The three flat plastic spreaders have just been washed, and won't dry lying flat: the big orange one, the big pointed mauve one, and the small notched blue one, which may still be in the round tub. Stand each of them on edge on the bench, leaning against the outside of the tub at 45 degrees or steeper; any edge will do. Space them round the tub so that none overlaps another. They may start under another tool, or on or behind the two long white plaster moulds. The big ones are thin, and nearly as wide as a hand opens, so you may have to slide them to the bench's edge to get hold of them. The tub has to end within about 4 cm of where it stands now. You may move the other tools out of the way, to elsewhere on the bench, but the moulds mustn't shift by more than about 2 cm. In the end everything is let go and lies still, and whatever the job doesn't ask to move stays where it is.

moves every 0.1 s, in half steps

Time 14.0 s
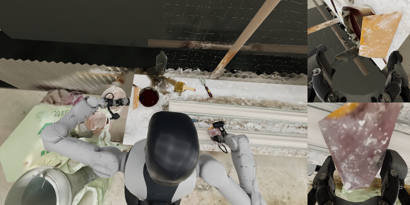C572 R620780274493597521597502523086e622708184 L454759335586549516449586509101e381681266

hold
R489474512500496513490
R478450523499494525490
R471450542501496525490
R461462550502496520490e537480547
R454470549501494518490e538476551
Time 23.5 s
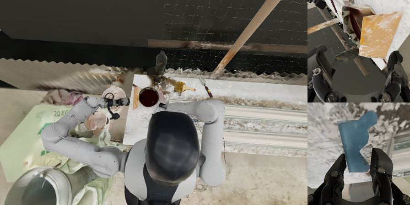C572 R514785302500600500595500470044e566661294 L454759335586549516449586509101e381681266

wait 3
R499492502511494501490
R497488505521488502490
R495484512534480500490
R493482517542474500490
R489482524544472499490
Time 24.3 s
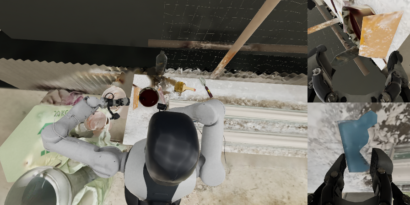C572 R513782307497597526599507485044e563657291 L454759335586549516449586509101e381681266

R486484529544472499490
R482486537544472501490
R484488538544472499490e481518508
R486492542544474499490e486532515
R482498539542474500490
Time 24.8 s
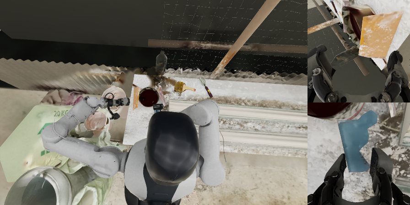C572 R508777318485578561599509513044e557659292 L454759335586549516449586509101e381681266

R482502537544474499490
R484504536544474499490e484560524
R486510531540474500490e501574531
R490516530536478502490
R494518523527484500490
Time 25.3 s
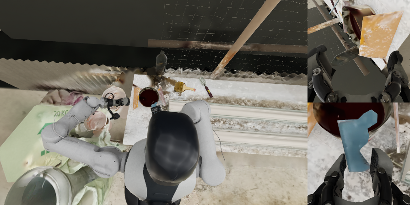C572 R504777328469552580593500536044e553671296 L454759335586549516449586509101e381681266

R493520517518488499490e514558519
R495518512510494499490e533552519
R501520510
R497510505501502502521
R499504502500502500521
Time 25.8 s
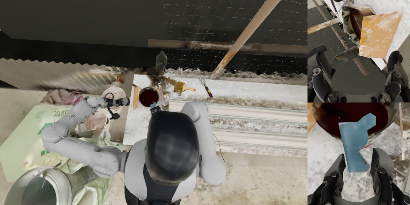C572 R503780330466546582592497540054e555680298 L454759335586549516449586509101e381681266

R500502500500500500517
hold
hold
hold
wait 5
R503492491
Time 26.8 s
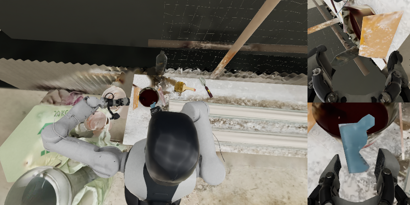C572 R503780330466546582592497540064e555679299 L454759335586549516449586509101e381681266

R509486481
R512470471
R514460469e540486502
R511442474e550472499
R510432478
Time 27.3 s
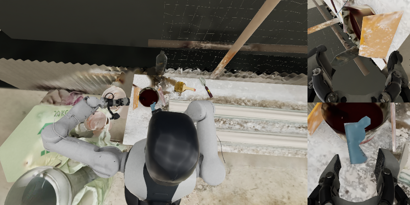C572 R506772323466547582592497540064e561675298 L454759335586549516449586509101e381681266

R505430488
R502436493
R501462498
R500484500
hold
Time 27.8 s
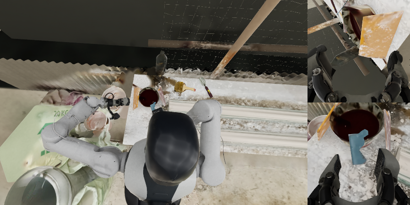C572 R506762322466546582592498540064e565667296 L454759335586549516449586509101e381681266

hold
hold
hold
hold
hold
